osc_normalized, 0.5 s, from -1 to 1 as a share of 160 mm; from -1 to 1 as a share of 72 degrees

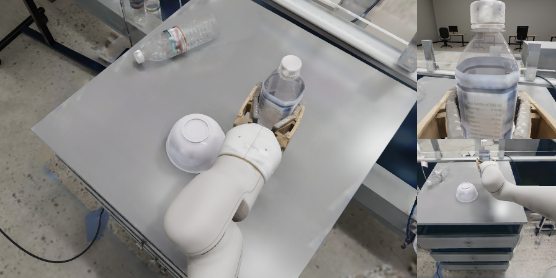R 781 -15 155, 98 20 -6, 20 -98 0, 64. Camera 439 -135 656, 36 29 -89, 65 -76 1

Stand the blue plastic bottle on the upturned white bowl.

[-0.440, 0.476, 0.096, 0.000, 0.000, 0.000, 0.73]
